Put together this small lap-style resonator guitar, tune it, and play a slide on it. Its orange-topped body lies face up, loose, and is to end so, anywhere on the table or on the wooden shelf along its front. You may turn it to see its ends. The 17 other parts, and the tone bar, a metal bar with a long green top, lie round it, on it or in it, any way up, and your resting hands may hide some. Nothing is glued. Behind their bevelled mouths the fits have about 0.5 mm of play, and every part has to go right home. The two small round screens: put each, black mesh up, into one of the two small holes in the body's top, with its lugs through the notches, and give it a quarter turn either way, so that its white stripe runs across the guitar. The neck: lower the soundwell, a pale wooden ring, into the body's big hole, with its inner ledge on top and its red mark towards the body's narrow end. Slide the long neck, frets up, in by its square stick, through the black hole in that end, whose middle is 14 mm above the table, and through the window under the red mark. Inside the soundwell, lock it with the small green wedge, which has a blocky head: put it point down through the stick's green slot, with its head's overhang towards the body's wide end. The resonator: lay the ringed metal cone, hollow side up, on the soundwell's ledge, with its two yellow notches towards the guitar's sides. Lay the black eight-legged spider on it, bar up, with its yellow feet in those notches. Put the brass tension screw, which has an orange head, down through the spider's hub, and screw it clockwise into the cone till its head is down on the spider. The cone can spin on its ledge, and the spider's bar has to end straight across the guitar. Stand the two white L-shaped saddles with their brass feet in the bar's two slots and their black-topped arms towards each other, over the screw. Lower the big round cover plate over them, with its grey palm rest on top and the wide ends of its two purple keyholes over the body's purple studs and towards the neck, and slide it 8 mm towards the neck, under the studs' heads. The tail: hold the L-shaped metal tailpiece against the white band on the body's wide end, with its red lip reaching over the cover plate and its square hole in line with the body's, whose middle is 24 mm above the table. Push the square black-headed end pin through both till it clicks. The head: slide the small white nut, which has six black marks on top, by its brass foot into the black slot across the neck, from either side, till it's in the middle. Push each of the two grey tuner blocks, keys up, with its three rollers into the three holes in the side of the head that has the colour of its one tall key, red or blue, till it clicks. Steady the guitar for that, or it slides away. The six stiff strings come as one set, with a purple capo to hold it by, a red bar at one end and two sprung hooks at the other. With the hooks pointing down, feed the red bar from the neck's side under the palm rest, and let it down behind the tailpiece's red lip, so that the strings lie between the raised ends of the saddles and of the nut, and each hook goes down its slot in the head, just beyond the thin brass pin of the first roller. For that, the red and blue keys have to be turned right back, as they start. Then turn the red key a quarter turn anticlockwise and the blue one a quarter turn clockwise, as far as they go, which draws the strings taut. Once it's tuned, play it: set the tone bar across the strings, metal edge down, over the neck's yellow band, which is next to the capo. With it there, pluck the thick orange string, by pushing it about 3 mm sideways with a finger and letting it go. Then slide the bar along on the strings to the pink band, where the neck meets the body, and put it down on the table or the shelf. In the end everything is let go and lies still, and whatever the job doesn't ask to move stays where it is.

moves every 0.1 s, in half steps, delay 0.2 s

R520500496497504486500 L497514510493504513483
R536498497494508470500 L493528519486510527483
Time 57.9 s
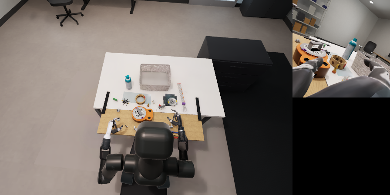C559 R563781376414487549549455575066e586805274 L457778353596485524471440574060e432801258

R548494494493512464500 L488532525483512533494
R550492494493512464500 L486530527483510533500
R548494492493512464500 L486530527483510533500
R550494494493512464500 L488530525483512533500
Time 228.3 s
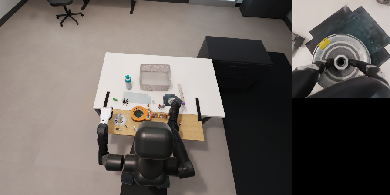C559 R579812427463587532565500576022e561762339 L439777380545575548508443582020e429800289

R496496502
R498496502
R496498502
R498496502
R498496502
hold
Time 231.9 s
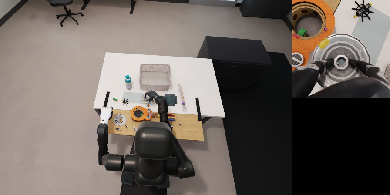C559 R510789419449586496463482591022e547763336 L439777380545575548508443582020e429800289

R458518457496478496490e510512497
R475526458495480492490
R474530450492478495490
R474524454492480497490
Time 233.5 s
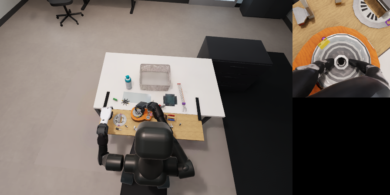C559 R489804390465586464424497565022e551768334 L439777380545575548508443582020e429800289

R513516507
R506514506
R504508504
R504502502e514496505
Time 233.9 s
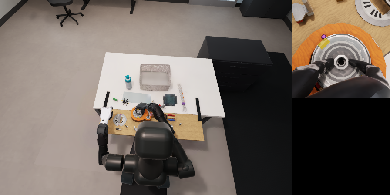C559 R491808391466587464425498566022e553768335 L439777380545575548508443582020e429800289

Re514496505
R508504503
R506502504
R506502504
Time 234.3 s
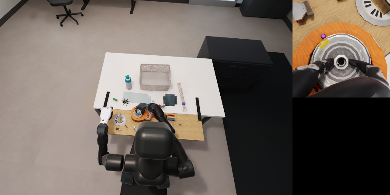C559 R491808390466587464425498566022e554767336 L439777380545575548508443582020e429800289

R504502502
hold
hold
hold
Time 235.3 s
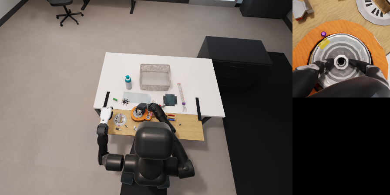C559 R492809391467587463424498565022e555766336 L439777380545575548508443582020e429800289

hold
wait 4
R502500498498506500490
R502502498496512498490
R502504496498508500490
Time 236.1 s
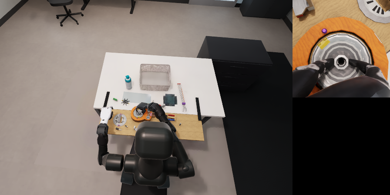C559 R492808392467587464424498565022e555766337 L439777380545575548508443582020e429800289

R504506496
R504506498
R504504500
R504504500
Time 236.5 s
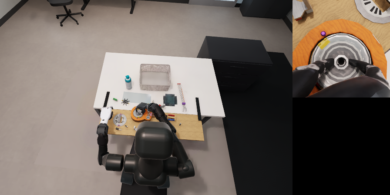C559 R492808391466587465426498567022e556767336 L439777380545575548508443582020e429800289

hold
hold
hold
hold
hold
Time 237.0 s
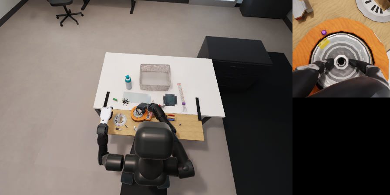C559 R493809391466587465426498567022e556767336 L439777380545575548508443582020e429800289

R498502500498502498490
R496506498498504498490
R496506498
R498508498
R500510498
R498508496e510492505
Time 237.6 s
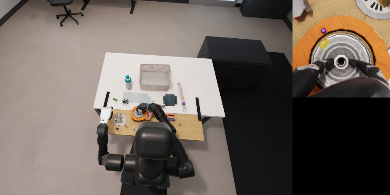C559 R493809392466587465428499569022e556767336 L439777380545575548508443582020e429800289

R496508498e511488507
R504510504
R504508502
R500504500
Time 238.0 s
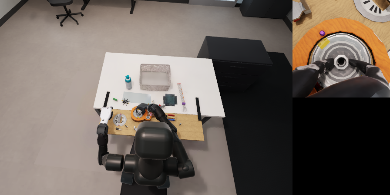C559 R492810392464587465428498569022e557767336 L439777380545575548508443582020e429800289

R500504498
R500504498
R502504500
hold
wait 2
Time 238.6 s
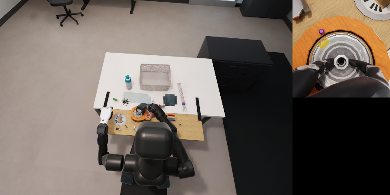C559 R492810392465587465427499569022e557766337 L439777380545575548508443582020e429800289

R500496500
R500488498
R500490500
R498492500
R498494500
R498494500
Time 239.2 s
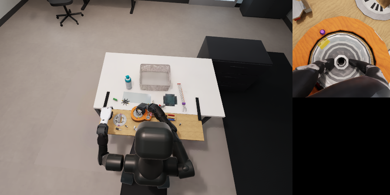C559 R492810391466587465428500569022e557766337 L439777380545575548508443582020e429800289

R498494500
R498494500
R498496500
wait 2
R500496500502496500490
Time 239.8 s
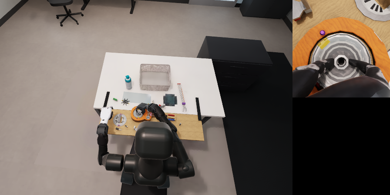C559 R492809391466587465427499569022e557766337 L439777380545575548508443582020e429800289

R502496502502494500490
R504496502
R502496502
hold
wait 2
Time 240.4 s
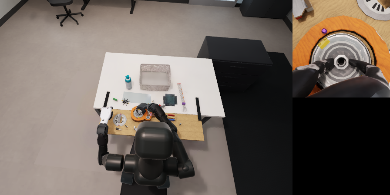C559 R493809391467587464427500568022e557766337 L439777380545575548508443582021e429800289

R494498500
R492496501500500504490
R494496500
hold
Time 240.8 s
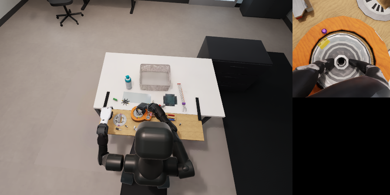C559 R493809392466587465426499568022e557765337 L439777380545575548508443582021e429800289

hold
R496502498
R496502498
hold
hold
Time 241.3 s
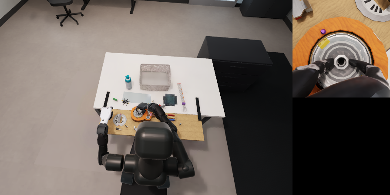C559 R493809392466587465426498567022e557765337 L439777380545575548508443582021e429800289

R502504498500502498490
R502508496500502496490
R502510498
R504510500
R504508500
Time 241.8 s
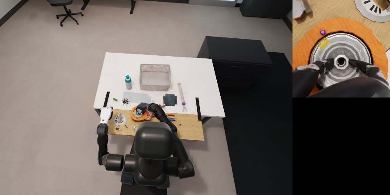C559 R492809392465587465427498568022e557766337 L439777380545575548508443582021e429800289

R506506500
R502504500e510492505
R498502500e509488507
R504504504504500494490
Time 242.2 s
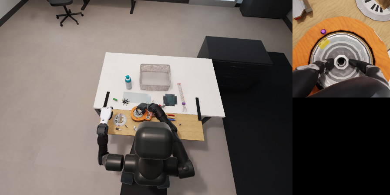C559 R492810391464586464427498568022e558766337 L439777380545575548508443582021e429800289

R502502506
R504502506
R506502506
R508504503
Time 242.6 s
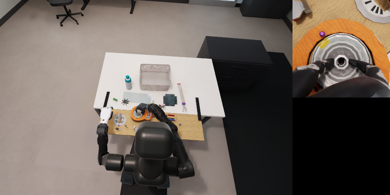C559 R492810391466587465426498568022e558765338 L439777380545575548508443582021e429800289

R508506499
R508506497
R508506495e514494505
R502504498e508490505
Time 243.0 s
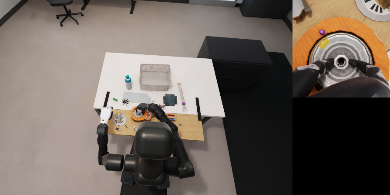C559 R492809391466587466426498567022e559764338 L439777380545575548508443582021e429800289

R502504504
R500504504
R500504504
R502502506
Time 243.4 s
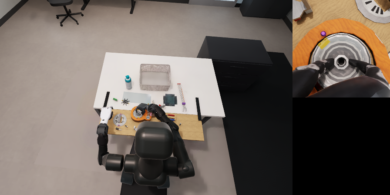C559 R492810391465587465427498568022e560764338 L439777380545575548508443582021e429800289

R504500506
R504504502
R506508498
R502508498
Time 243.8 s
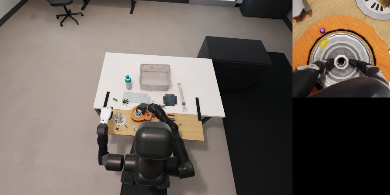C559 R492810392466587465427499568022e559763339 L439777380545575548508443582021e429800289

R498506500e500490506
R500506500e500488506
R504506502
hold
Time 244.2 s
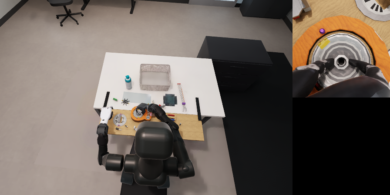C559 R492811391466587465427498568022e560762339 L439777380545575548508443582021e429800289

hold
hold
R502502500500500498524
R502502500500500500524
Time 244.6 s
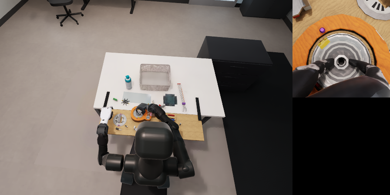C559 R492811391466588466426498568022e560762339 L439777380545575548508443582021e429800289

R500502500500500500513
R500500500
hold
hold
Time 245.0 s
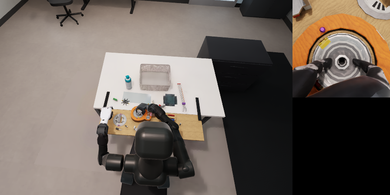C559 R493811391467588466426499568034e561762339 L439777380545575548508443582021e429800290

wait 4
R510476505 L508514521494504502510
R521452510500502502500 L513528543488508505510
R544450504501506510500 L521534557485510507506
R566456501503510514500 L519532561485510511500
R580474494501512514500 L521530559485512511500
R583484489501512514500 L519530557485510513500
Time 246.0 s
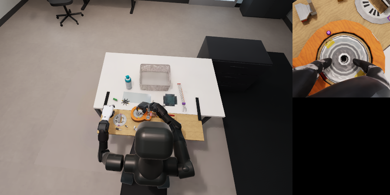C559 R497801391461586467428494569035e569762339 L442784389544582538515452586027e428798297

R583480487503514514500 L517530557485510515500
R583478487503516514500 L521530559485510515500
R557488491503510510500 L513516539491506511500
R557490491505510508500 L513512535493508513500e491474537
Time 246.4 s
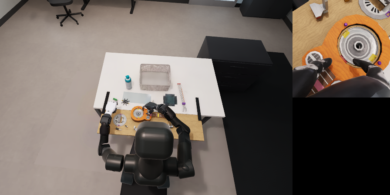C559 R511797389450582472435486575035e585767334 L445791400537589526525464590027e428794307

R565482487505514510500 L511520543491508517500e489468543
R575476484505518512500 L514528549490508521500
R557490491505514508500 L513512535495506512500
R557492487504512506500 L515510533495506512500
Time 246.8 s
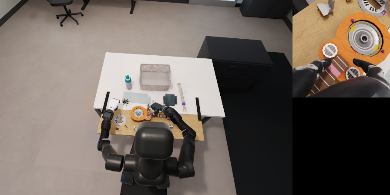C559 R522793387442579479443479580035e596770327 L447796407529594518532473591027e427789314

R565484485507516507500 L515518539491506517500
R577480484509520509500 L520524545489508519500e504462552
R557492487504514506500 L517510533495506512500e497468536
R555494486504514502500 L513510531495504516500
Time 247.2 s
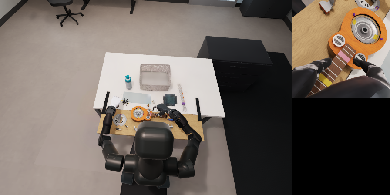C559 R533789385436576490453472584035e606772319 L449801413519597511538482591027e429785322

R565484485508520503500 L507514538494502521500
R575482482510522505500 L515520543492504521500
R555494486506514502500 L518508531497506512500
R555496486506516500500 L518510531497504514500
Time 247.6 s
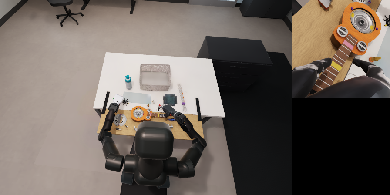C559 R544786383433574501464466587035e613774311 L450805420506600506541492591027e431780329

R565486485508522499500 L515518537494504521500e523464542
R575486482510524499500e525518438 L519522541492504521500e530458548
R577488480512524497500e519524436 L515518535497502516500
R574492478510524499500 L508520525499500512500
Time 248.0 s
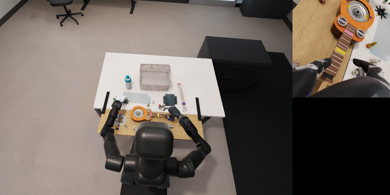C559 R556783381434574515476460589035e619775301 L452810426495600501544501590027e435775335

R567496479508522497500 L505526516499500508500
R571494480510524495500 L505516508
R572490478511524493500e501524442 L504504502
R565494481509522493500e490532449 L502498502
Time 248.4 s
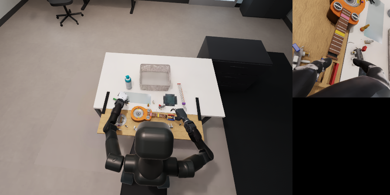C559 R569781378438572531490454588035e622779291 L453813429489599501544504590027e440772340

R559496479508522495500
R560496477509522493500
R557494481509520493500e487524459
R559496483509520489500e479530462 Le492492503
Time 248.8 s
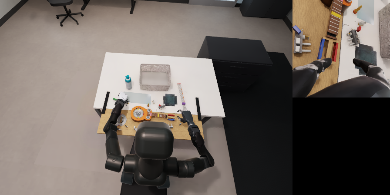C559 R582779375449573546502447585035e622782282 L453813429489599501544504590027e440772340

R551496482509518491500 Le492490503
R545498482507516493500
R531498487506510496500e476524480 L496496502
R525498490504508494500e469530486
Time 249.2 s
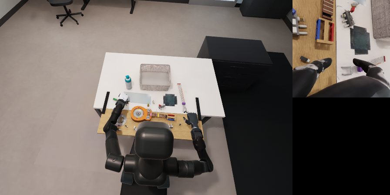C559 R594778373461572557509441581035e620786276 L454814429488599500545505589027e440772340

R521500492504508496500
R519498492506508496500
R517498493506506496500e473522492
R513498493504504498500e466526497
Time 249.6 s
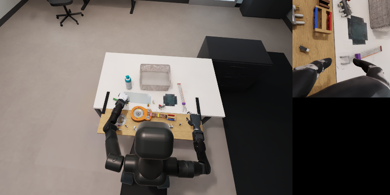C559 R600778372468572561511439578035e616789273 L454814429488599501544505589027e439771340

R512498495502504500500
R512498495502506498500
R514498495504506496500e478516498
R512498495e474518500
